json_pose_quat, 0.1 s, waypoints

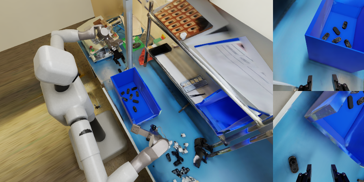R 352 -342 117, 18 47 -86, 73 52 44, 40. L 421 212 182, 16 -73 -66, -95 -31 10, 41. Camera 127 -551 1115, 25 44 -86, 87 -48 0
{"right": {"position": [0.352, -0.342, 0.117], "rotation": [0.022, -0.415, -0.871, -0.262], "gripper": 0.040}, "left": {"position": [0.421, 0.212, 0.182], "rotation": [0.277, 0.750, -0.519, 0.301], "gripper": 0.041}}

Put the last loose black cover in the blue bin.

{"right": {"position": [0.342, -0.371, 0.082], "rotation": [-0.002, -0.294, -0.953, -0.069], "gripper": 0.041}, "left": {"position": [0.415, 0.284, 0.092], "rotation": [0.222, 0.742, -0.577, 0.258]}}
